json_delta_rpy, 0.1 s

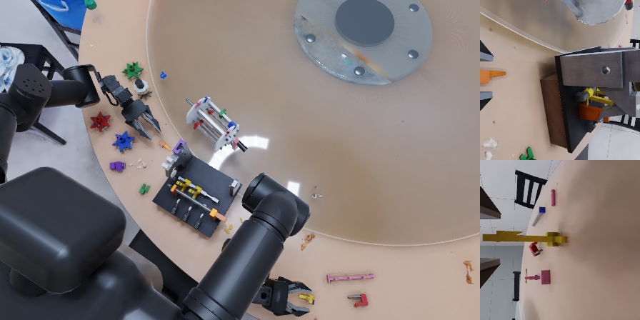R 152 -442 93, 32 -86 -40, 94 35 0, 43. L 350 251 51, -23 -83 -50, -96 26 1, 32. Camera 162 -221 1010, 26 16 -95, 52 -85 0

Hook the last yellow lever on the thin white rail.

{"right": {"position": {"x": 1.0, "y": -2.3, "z": -1.2}, "grip": 0.41}}
